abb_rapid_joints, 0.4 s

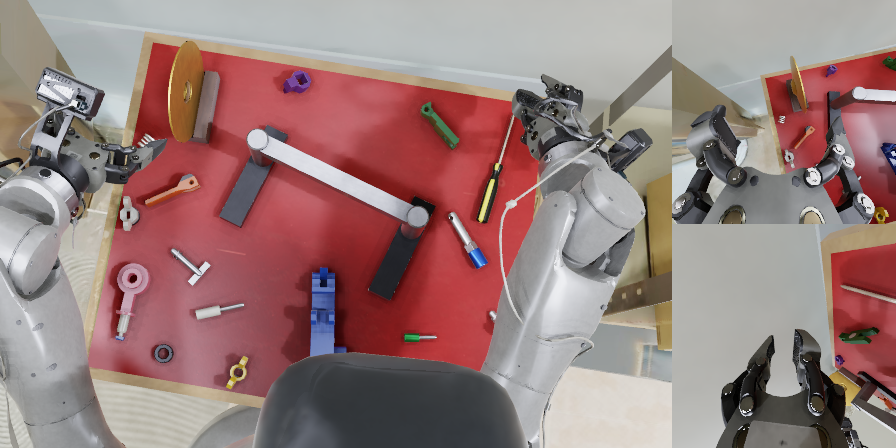R joints -65 -107 104 -95 7 56 -1, 582 -192 134, 80 16 -57, -58 42 -69, 26. L joints 84 -85 -116 -117 62 -34 -69, 453 341 176, 77 -22 -60, -27 -96 0, 121. Camera 179 26 1255, 16 2 -99, 13 -99 0
T_ROB_R: MoveAbsJ [-65.4,-106.8,104.0,-95.4,6.8,56.4,-1.4], vmax, fine, tool0;
T_ROB_R: g_MoveTo 26.1;
T_ROB_L: MoveAbsJ [84.0,-85.1,-116.2,-116.6,62.2,-34.0,-69.1], vmax, fine, tool0;
T_ROB_L: g_MoveTo 120.6;

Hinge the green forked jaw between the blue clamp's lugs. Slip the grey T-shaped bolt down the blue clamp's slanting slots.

T_ROB_R: MoveAbsJ [-63.3,-100.7,97.2,-91.2,53.3,57.3,-43.6], vmax, fine, tool0;
